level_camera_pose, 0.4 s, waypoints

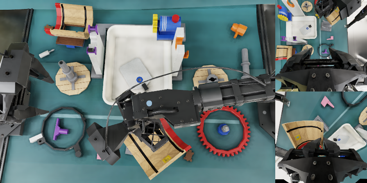R 2 637 109, 1 100 1, -60 0 80, 8. L -216 534 159, 57 82 -3, -4 0 -100, 67. Camera 785, -1 95 30, 100 1 0
R501659277501600501440500580008 L446633290557582497496500400067

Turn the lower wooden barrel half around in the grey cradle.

R502657283500600500485500599000 L446633290557582498496500400068
